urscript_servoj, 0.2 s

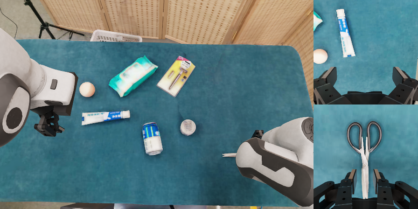R joints -6 -7 -15 -168 -6 160 24, 316 -361 71, 0 0 -100, -100 -9 0, 26. L joints 0 -40 1 -153 0 114 44, 334 254 299, 0 -1 -100, -100 -3 0, 85. Camera 173 -10 854, 36 2 -93, 9 -100 1
servoj([-0.1040, -0.1306, -0.2688, -2.9274, -0.1022, 2.7992, 0.4221]) # right
rq_move(176) # right
servoj([-0.0017, -0.7007, 0.0178, -2.6783, -0.0011, 1.9842, 0.7675]) # left
rq_move(0) # left

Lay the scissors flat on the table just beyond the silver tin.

servoj([-0.0930, -0.0940, -0.2758, -2.9235, -0.0754, 2.8329, 0.3999]) # right
